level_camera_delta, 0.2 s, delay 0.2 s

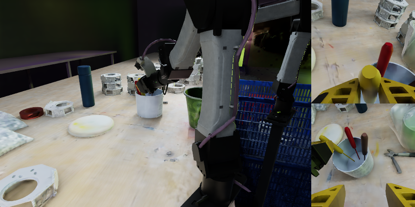R 125 95 842, -81 59 4, 24 26 94, 42. L -57 195 744, -63 38 68, 62 -28 73, 17. Camera 342, 0 35 94, 100 0 0

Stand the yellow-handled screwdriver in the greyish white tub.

R500500500500500500501 L496510503499501501485
